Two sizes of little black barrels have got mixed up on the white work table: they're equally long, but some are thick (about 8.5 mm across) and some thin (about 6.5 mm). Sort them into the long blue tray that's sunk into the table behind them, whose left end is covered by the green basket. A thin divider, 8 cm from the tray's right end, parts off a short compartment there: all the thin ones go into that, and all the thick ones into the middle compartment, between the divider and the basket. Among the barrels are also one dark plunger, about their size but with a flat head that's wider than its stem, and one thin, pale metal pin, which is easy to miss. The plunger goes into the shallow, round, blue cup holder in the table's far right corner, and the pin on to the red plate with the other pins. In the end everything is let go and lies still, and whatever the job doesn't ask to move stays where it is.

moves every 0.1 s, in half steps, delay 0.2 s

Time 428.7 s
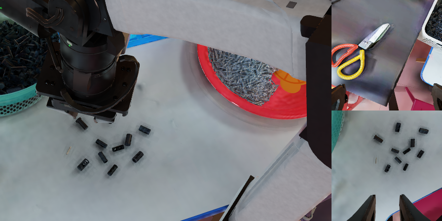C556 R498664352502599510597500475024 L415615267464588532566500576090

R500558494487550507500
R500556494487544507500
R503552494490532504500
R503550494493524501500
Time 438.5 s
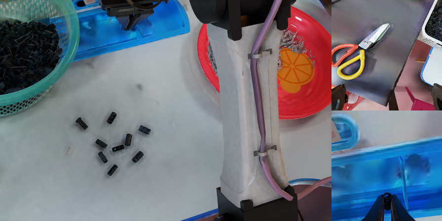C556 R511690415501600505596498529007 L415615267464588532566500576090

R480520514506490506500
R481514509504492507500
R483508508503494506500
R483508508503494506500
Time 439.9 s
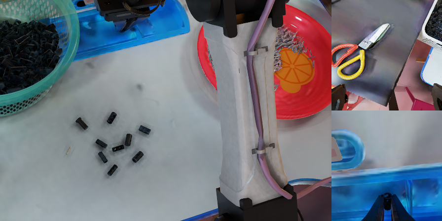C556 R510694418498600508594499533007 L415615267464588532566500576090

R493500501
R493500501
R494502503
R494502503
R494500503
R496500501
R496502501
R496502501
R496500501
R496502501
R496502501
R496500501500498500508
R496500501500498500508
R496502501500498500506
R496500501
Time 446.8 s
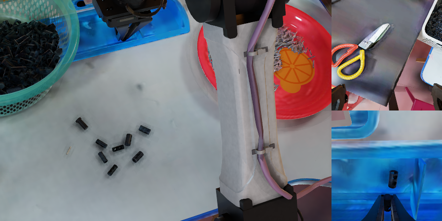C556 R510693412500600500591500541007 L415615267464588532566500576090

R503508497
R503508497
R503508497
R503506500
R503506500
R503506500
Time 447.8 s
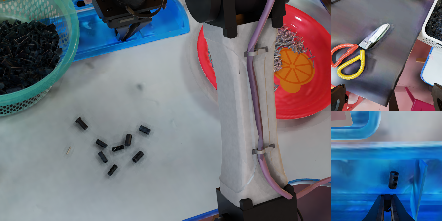C556 R510693412500600500591500542007 L415615267464588532566500576090

R503504500
hold
hold
hold
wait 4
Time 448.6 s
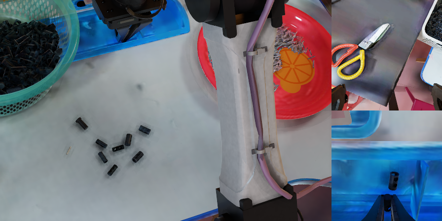C556 R511694412500600499591500542007 L415615267464588532566500576090

hold
hold
R499500501500500500508
R499500501500500500508
R499498501500500500506
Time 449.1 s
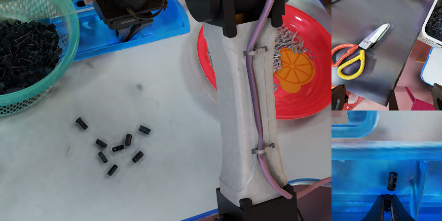C556 R511694412500600499590500543008 L415615267464588532566500576090

R499498501
hold
hold
R496482498
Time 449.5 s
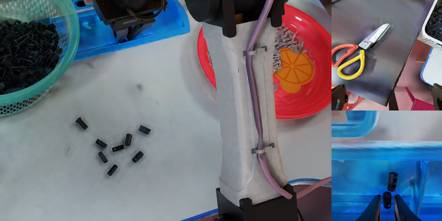C556 R511694412500600499590500543014 L415615267464588532566500576090

R493468498500498500500
R496434484500484500500
R499402473503470500500
R509392431504450502510
R518394391504436502510
R524426361501428501505
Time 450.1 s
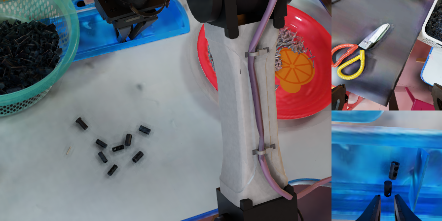C556 R512688409500600498586501551018 L415615267464588532566500576090

R522456360501424501500
R518480377504428502500
R515488394507434504500
R509494414508440506500
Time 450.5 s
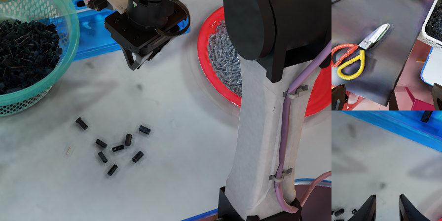C556 R518680384502600495564503577023 L415615267464588532566500576090

R509500425508446506500
R503514445508454506500
R500526459508460506500
R493530481510472504500
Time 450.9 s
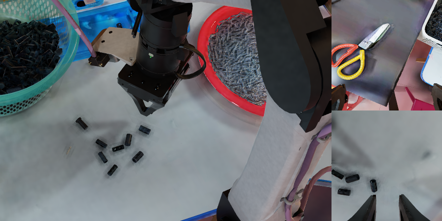C556 R521683369502600495541503591023 L415615267464588532566500576090

R492530497511480506500
R490520510511490506500
R493516513510494504500
R493508510506498503500
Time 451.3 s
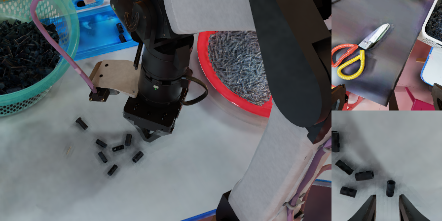C556 R522689365502600497531502595023 L415615267464588532566500576090

R496504504
hold
hold
hold
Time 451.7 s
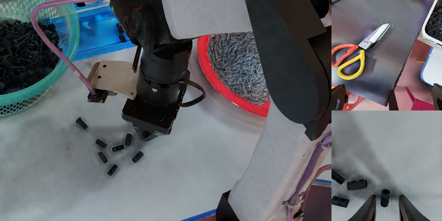C556 R521690367501600500530500595023 L415615267464588532566500576090

hold
hold
hold
hold
hold
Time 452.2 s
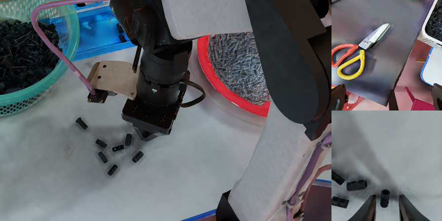C556 R521690367501600499530500595023 L415615267464588532566500576090

R499498499501498501482
R499498499501498501482
R499498499500498500492
hold
hold
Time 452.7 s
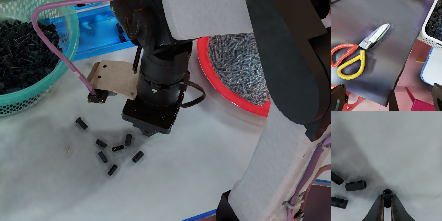C556 R521690367501600500530500595007 L415615267464588532566500576090

hold
R500482500
R501466501500502500500
R491436528498516504500
R479412559498530507500
R461420604497550511500
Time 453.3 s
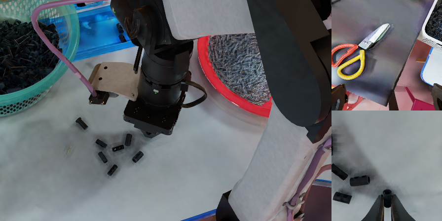C556 R522687367502600499530501595007 L415615267464588532566500576090

R459446622490564513500
R459484625483572514500
R458498624483574514500
R456504616487572515500
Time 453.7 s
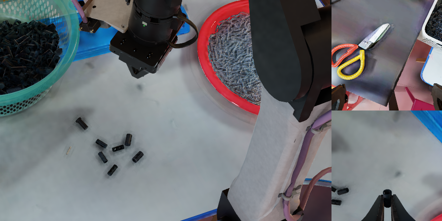C556 R514676388495600501551502586007 L415615267464588532566500576090

R456510614490568515500
R464528595491564514500
R471544583491560514500
R483560555493552513500
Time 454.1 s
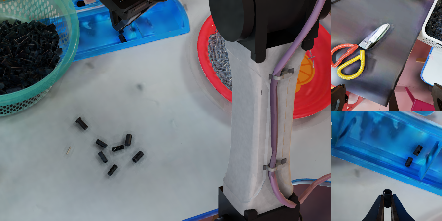C556 R506677408489599501574508566007 L415615267464588532566500576090

R488568542495546513500
R494562531500534511500
R495560524503526509500
R495552515501516507500
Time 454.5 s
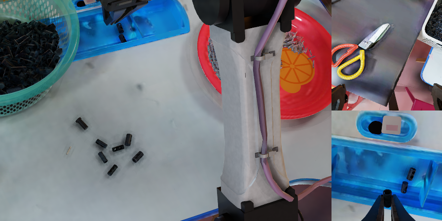C556 R505686413485599500586513550007 L415615267464588532566500576090

R494544514503512506500
R494530514501508504500
R495520513501508504500
R497516511498506504500
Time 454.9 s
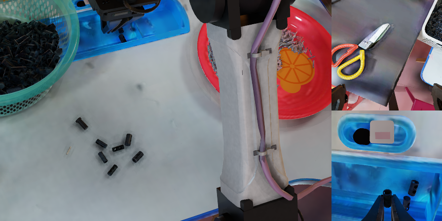C556 R504691413484599501588514546007 L415615267464588532566500576090

R498514510498506504500
R497514508498506504500
R497514508500506503500
R497512508500506503500
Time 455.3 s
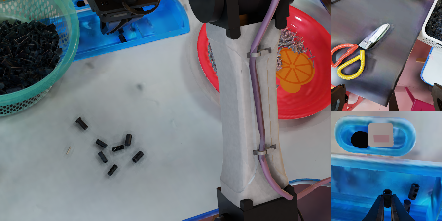C556 R504692413484599501588514546007 L415615267464588532566500576090

R498512510500506503500
R500512508500506503500
R500512508500506503500
R500512508500506503500
R500512508499506501500
R501512507497506503500
R500512506
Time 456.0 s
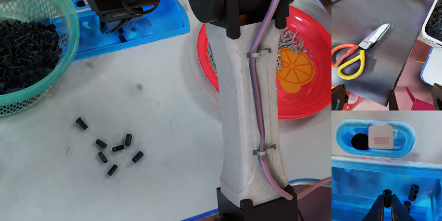C556 R504692414484599502588514546007 L415615267464588532566500576090

R498508507
R498506507
R498506507
R498506507
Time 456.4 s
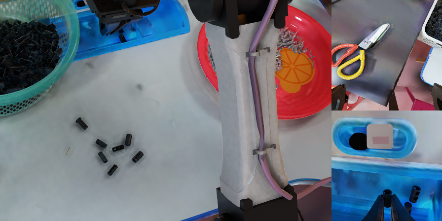C556 R504693414483599501588514545007 L415615267464588532566500576090

R498506507
R498506507
R500504508
R500500508
R501496510
R500496508
R500496508
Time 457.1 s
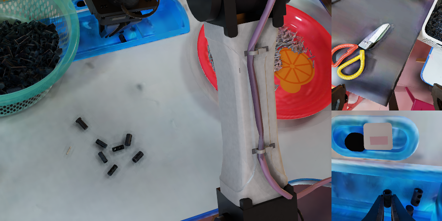C556 R504694413483599500588515544007 L415615267464588532566500576090

R500496508504502502508
R500496508504502502508
R500496508503500500506
R501496504
R501496504
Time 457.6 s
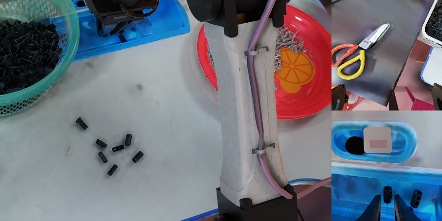C556 R503694414483598501589515544014 L415615267464588532566500576090

R501496504
R499482501
R497466500
R503436483501494499500
R512410466502488496500
R530402424503480492519
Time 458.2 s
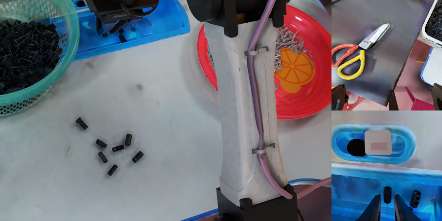C556 R503693414483599500589515544014 L415615267464588532566500576090

R545406388504472490519
R554436354502466484511
R551462348503462483500
R541482355505462485500
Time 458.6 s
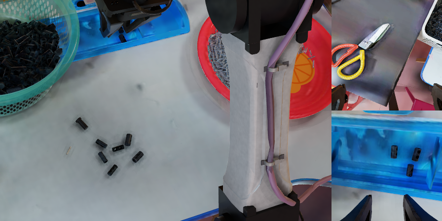C556 R509681399486599498585513550033 L415615267464588532566500576090

R537488365507464485500
R528492385510468487500
R522496396512470489500
R518502408513474490500
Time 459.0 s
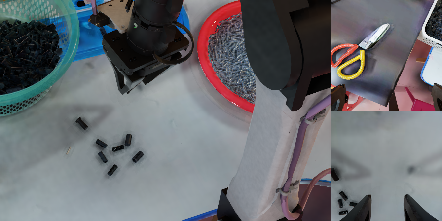C556 R515680374494600494577509564033 L415615267464588532566500576090

R516510415510476490500
R513522435510482493500
R510530452510486493500
R508536476510492496500
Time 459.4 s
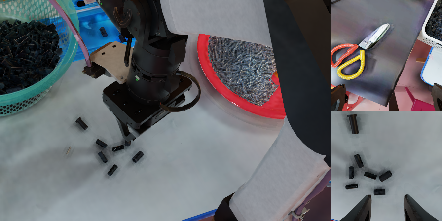C556 R517682358498600495567505574033 L415615267464588532566500576090

R502536493510496499500
R501528507511500500500
R501524510508500500500
R504514507506500497500
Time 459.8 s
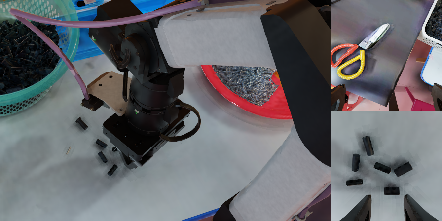C556 R517688354499600497565503576033 L415615267464588532566500576090

R504508504
R507504502
R508502500
R507502499
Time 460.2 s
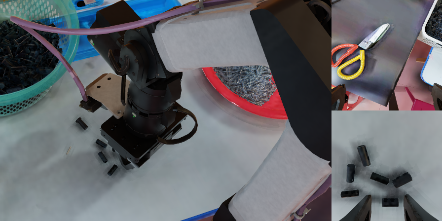C556 R517690355498600498566502575033 L415615267464588532566500576090

R509502497
R509502497
R509500497
R509500497
R509500497
R509502497
R509500497
R509502497
R507502496
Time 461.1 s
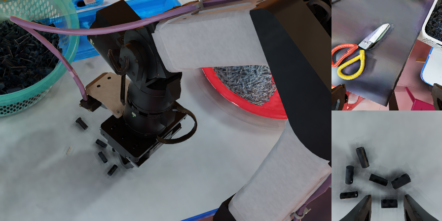C556 R517690356499600499566502575033 L415615267464588532566500576090

R507502496
R507502496
R507502496
R507502496
R507500496
R504500496
R503500497
R504500496
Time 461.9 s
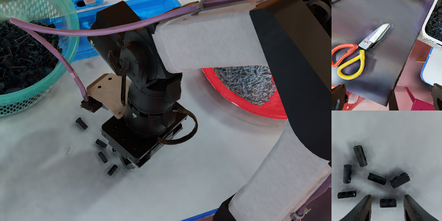C556 R517690356499600499566501575033 L415615267464588532566500576090

R503500497
R503500497
R503500497
R503500497501500499477
R503500497501500499477
R502500496500500500487
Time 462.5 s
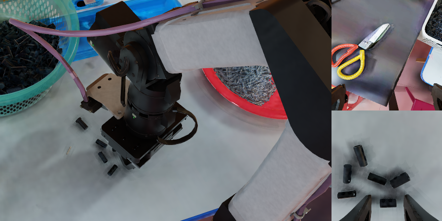C556 R518690356501600500566500575023 L415615267464588532566500576090

R502500496
R502500496
R502500496
R502482496499500501506
R503466497
R501428504499504501500
R495392515498506504500
